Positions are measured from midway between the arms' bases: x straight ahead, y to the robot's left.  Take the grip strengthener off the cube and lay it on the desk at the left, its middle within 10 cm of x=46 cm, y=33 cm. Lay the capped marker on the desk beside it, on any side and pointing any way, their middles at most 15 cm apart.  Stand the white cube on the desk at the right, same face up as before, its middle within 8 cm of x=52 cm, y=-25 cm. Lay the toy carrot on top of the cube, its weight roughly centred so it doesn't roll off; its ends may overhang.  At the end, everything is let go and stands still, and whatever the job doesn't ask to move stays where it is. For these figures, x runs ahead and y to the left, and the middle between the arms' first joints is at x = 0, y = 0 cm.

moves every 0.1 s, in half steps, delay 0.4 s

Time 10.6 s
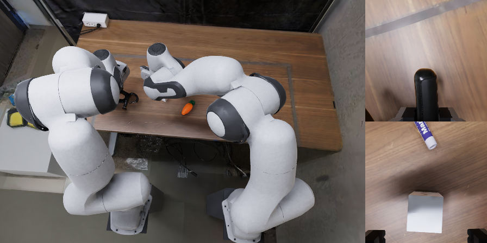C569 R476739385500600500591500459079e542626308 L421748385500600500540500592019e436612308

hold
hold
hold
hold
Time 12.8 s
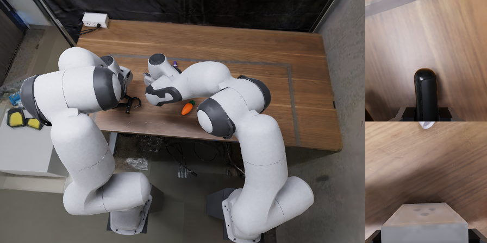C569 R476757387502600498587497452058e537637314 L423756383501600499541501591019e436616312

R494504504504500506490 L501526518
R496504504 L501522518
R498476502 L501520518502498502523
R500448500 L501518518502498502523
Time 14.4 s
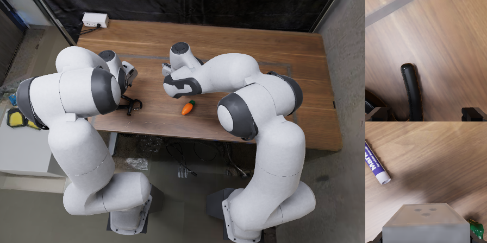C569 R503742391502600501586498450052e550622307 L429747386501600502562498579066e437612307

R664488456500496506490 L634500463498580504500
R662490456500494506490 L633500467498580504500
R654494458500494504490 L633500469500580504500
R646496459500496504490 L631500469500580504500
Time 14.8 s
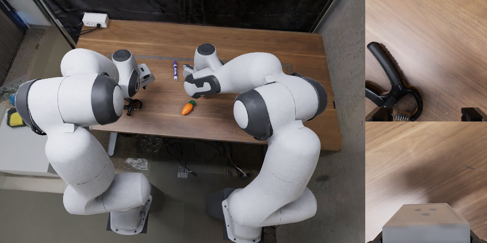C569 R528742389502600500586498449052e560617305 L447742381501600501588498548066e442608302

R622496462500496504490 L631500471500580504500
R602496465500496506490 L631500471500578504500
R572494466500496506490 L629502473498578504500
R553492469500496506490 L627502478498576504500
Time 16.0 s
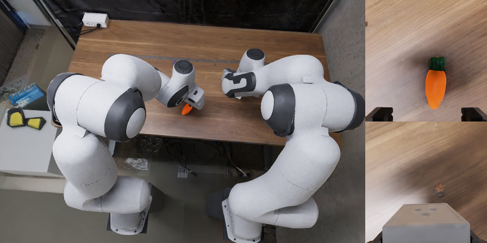C569 R573745385502600499586498450052e575614301 L505739367501600502582500443066e455607299

R503488476 L509516512498506504500
R503488476 L507516512
R503488476 L507516512
R503488478 L507516512
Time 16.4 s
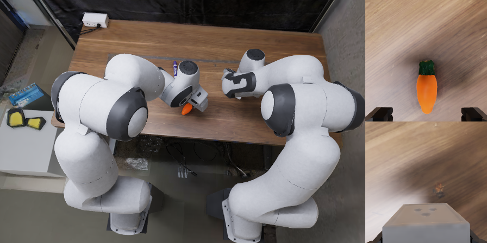C569 R573745385502600499587498450052e575613301 L508739367501600501578500438066e456608300

R503490482 L507516510
R501492490 L507516510
R500496496 L504512508
L502510506
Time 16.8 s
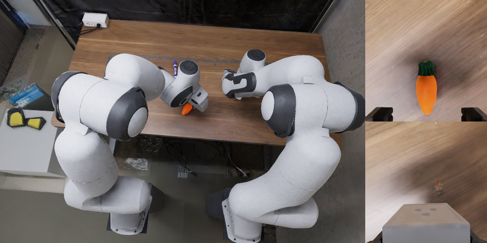C569 R573744383501600499587499451052e575613300 L508739367501600501577500436066e456608301

R496504502 L500506506
R496504502 L500504504
R496504502 L500504504
R496504502 L500504504
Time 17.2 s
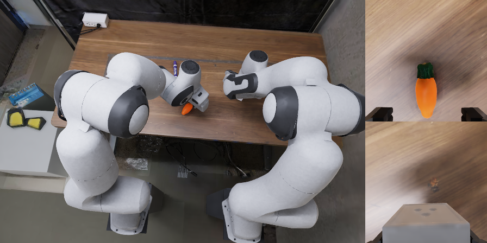C569 R574743382501600499587499451052e575611298 L509741367501600501576500435066e457609302

R496504504 L500504504
R496504504 L498504504
R496504504 L498504502
R496504504 L500504502
R496504504 L500504502
R498504504 L500504502
R500504504 L500504502
R500504504 L500504502
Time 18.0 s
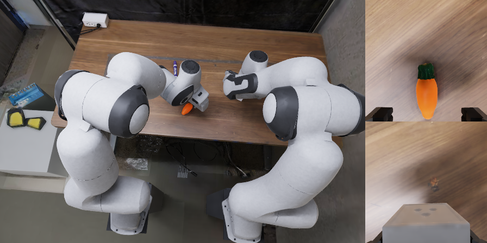C569 R574743381501600500587499451052e575611298 L509741368500600500576500435066e457609302

R500504504
R500504504
R500504504
R500504504
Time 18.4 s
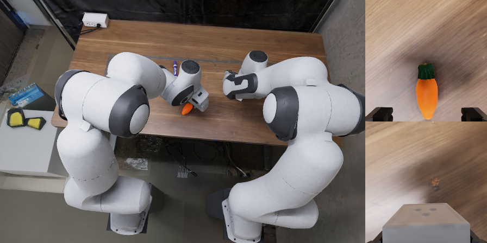C569 R573743382500600500587499452052e575611298 L508741368500600500576500435066e457609302

R500504504
R500504504
R500522504 L500524500500498500500
R500540504 L500548498500496498500
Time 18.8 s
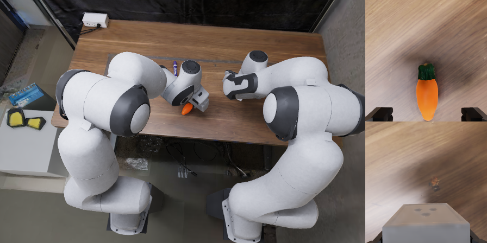C569 R573743382500600500587499451052e575611298 L509741368500600500577501436066e457609303

R500552504 L502570500
R500556504 L504582502
R502550506 L506578504
R504542508 L508568506
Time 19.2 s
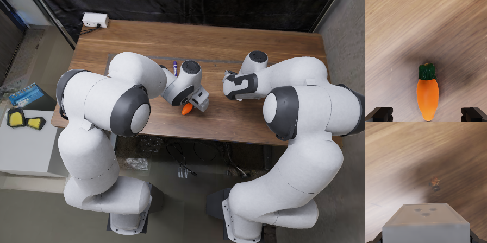C569 R573744381500600500587500451052e575612299 L508742368499600500577501436066e457610304

R507532510 L510552505
R508526510 L510538507
R508520510 L510528507
R506518508 L508520508
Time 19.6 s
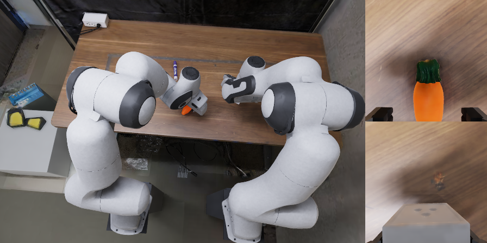C569 R572752381499600499587501451052e576616304 L507754367498600499578501437066e460616310

R506514508 L506516506
R506512508 L506514506
R506508508 L506508506
R506506506 L506504506
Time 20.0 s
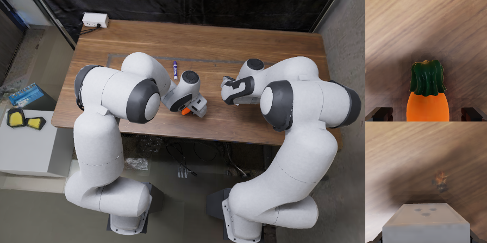C569 R572755381498600499587501451052e576618306 L508759367498600499578501437066e461619313

R506502506502498496527 L506502504
R506502506502498496527 L506500504
R506502504500498496526 L506500504504498496460
R506500504500498496507 L506500504504498496460
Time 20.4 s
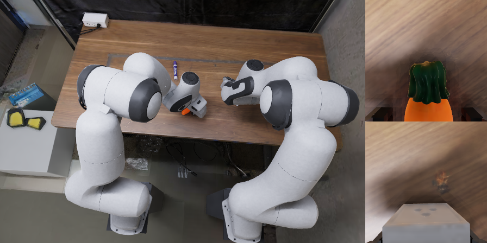C569 R573757381498600499587502451052e576619307 L508761367498600499578501437066e462620315

R506474502 L506500504502500496460
R506450502 L506500504502500496466
R513414489 L506500504502500496468
R521384471 L506500502502500496468
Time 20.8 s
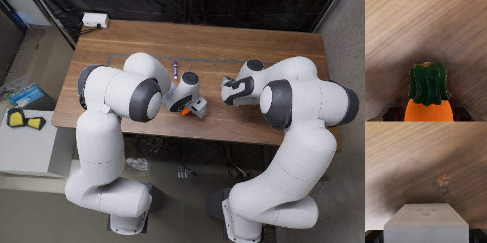C569 R573757382498600500587502451079e576618307 L508761367498600499578501438035e462621315

R539376432 L506500502502500496468
R555382395 L506500502
R567404362 L506474502
R572424344 L506448502
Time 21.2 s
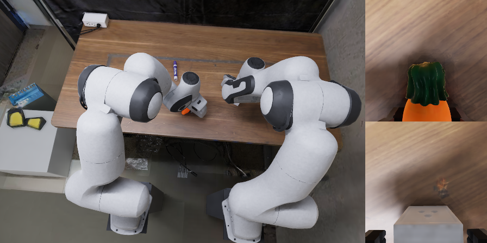C569 R574750383499600502587502451078e576615302 L508761368498600499578501438033e462621315

R572436338 L506412502
R572440338 L504382498
R570442340 L508378496
R570442342 L512388491
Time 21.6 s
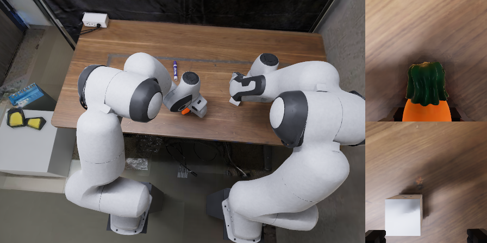C569 R582738374499600502587502451078e576606291 L508761368498600499578501438033e462620314

R564444351 L513416485
R559446359 L513440483
R546454378 L509462484
R535460394 L505474488
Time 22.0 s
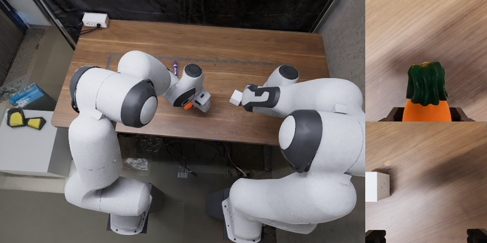C569 R595731353499600501587501451078e575599273 L512746371499600501579501439033e460614308

R522470415 L499482490
R513476431 L497484490
R507482446 L496486492
R504486456 L496486492
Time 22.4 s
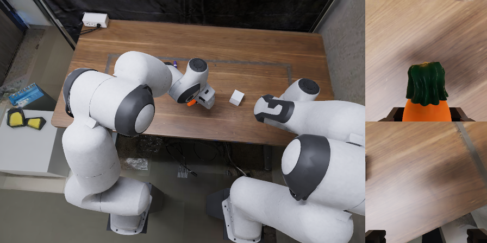C569 R605725337500600501587500451078e572595258 L515740370499600501579501439033e460611304

R500490464 L496486492
R498492470 L498486492
R497494474 L498486492
R497496476 L496486492
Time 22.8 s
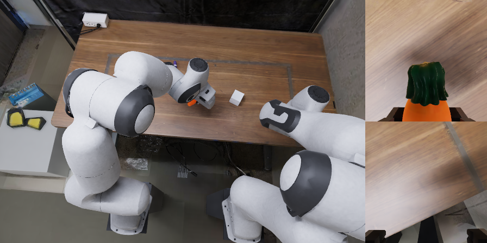C569 R607722331500600502587501451078e570595251 L515740370499600501579501439033e460611304

R497496476 L496488494
R497496476 L494488494
R497496476 L494490494
R497496476 L494490494
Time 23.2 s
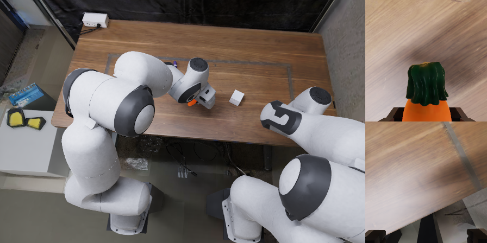C569 R608722330500600502587501451078e569595250 L515740370499600501579501439033e460611304

R497496476 L496490494
R497496480 L496490494
R497496488 L496490492
R496498494 L496490494
L496490494
R496500502 L496490494
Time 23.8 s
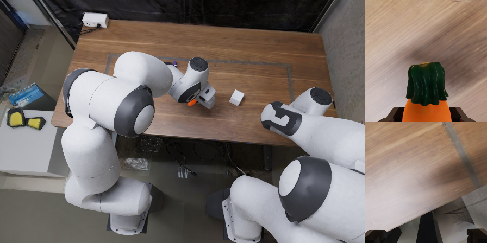C569 R608722328499600500587501451078e569595248 L515739370499600501579501438033e460610304

R498502504 L496490494
R498502504 L496490494
R498502504 L496490494
R498502504 L494492494
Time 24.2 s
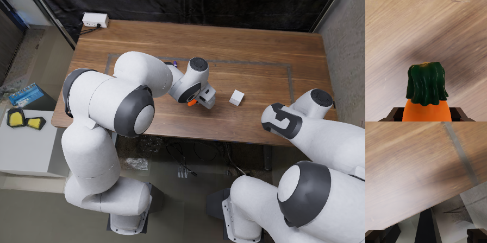C569 R607721327500600500587500451078e568595246 L515739370499600500579501438033e459610303

R498502504 L496496494
R498502504 L496500492
R496502504 L496502492
R496502504 L496502492
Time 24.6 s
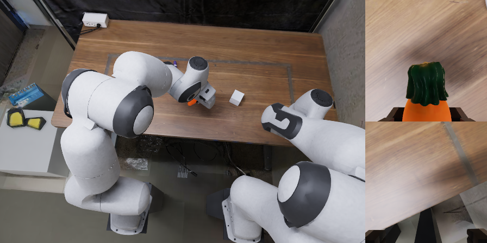C569 R607721327500600500587500451078e568595246 L515738370500600500578500438033e459610303

R498502504 L496502492
R498502504 L496502494
R500502504 L498500494
R500502504 L498500496
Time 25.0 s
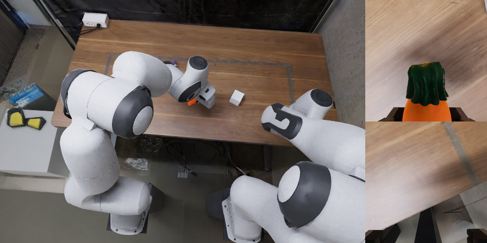C569 R607721327500600500588500452078e568595246 L515738370500600500578500438033e459610303

R500502504
R500502504
R500502504
R500502504 L522498505
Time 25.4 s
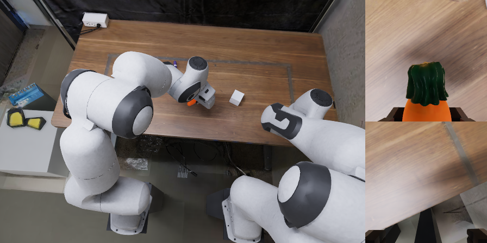C569 R607721327500600500588500452078e568595246 L515738369500600499578500438033e459610303

R500502504 L545496510
R500502504 L579494518
L610496528
L640500535
L658506542
L665512548
L665518554
L661520558500494502490
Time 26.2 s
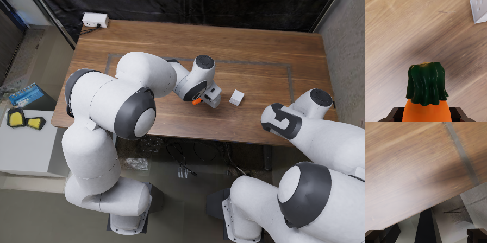C569 R607721327500600500588500452078e568595246 L523735370500600501577500436033e462611303

L657524560500494504490
L639536559502494504490
L625548556502494504490
L595564549502494506490
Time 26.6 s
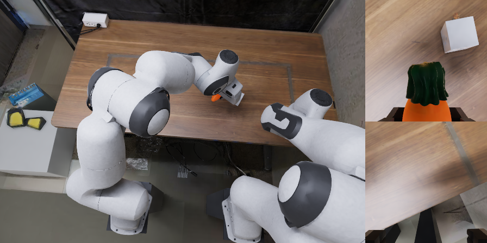C569 R607721327500600500588500452078e569595247 L546732373502600499577498436033e470617308

L570576542504494506490
L546576536504494506490
L532572530504494506490
L521560527504494506490
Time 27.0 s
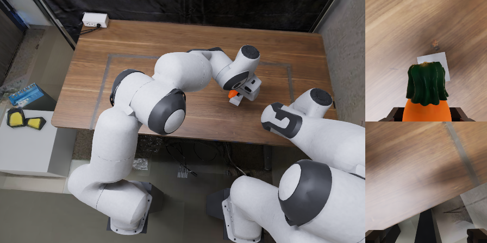C569 R607722327500600500588500452078e569595247 L567734378502600498577497436033e480629313

L517550523506496506490
L513542519506496506490
L513538517506496506490
L513534515506496504490
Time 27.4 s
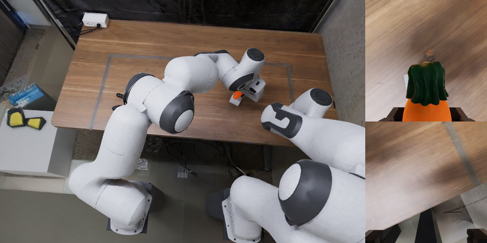C569 R607722327500600500587500452078e569595247 L571741380502600497577497436033e485636316

L511532515508496504490
L511528515508496504490
L511524515508496504490
L513522515508496504490
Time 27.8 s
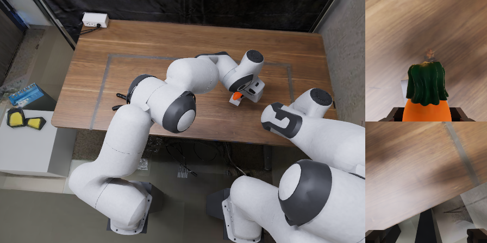C569 R607722327500600500587500451078e569595247 L572745380502600497577497436033e486640318

L513522515508496504490
L513522515508496504527
L511522513508496504527
L511520513508496504527
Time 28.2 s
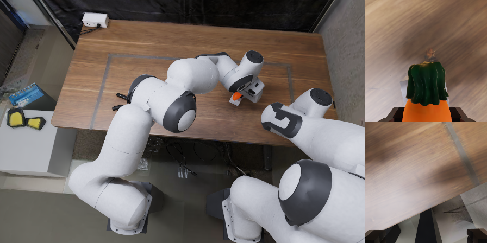C569 R607722327500600500587500452078e569595247 L572746380501600496577497436033e486640318

L511518511506496502507
L509486512506496502500
L507456512506494502500
L487420517504484502488
L465390518502474504488
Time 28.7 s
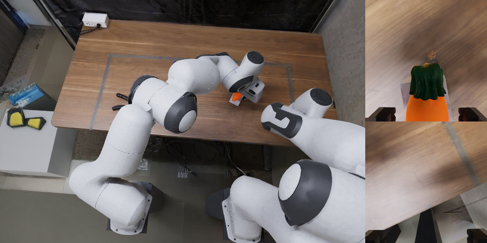C569 R607722327500600500587500452078e569595247 L572746381501600498577498437060e487641318

L419402528500466504500
L380428536500464504505
L346470540500464504500
L332500541498464504500
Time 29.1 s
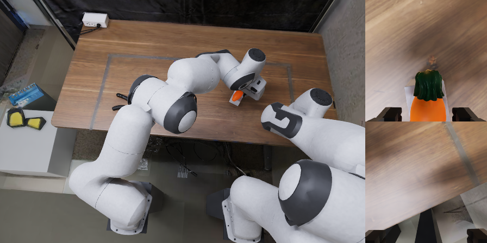C569 R607722327500600500587500452078e569595247 L573741383501600500579499439045e486639317

L332514539498464500500
L340516536500466498500
L344514536502466498500
L348510536502468500500
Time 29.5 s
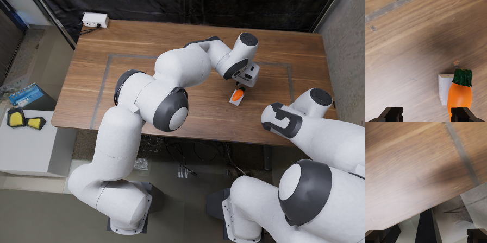C569 R607722327500600500587500452078e569595247 L558730391500600500588500452046e479630315

L350508536502468500500
L350506538502468498500
L352508540502468498500
L352510544502470498500
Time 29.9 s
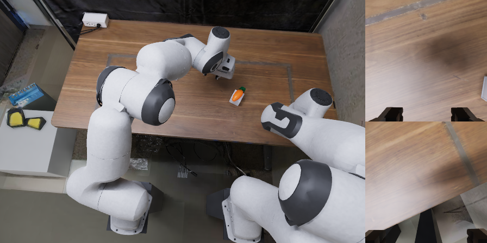C569 R607722327500600500587500452078e569595247 L533732400500600499595500468046e470625316

L367516555502470498500
L381524564502472498500
L419532570502474498500
L454540578502476498500
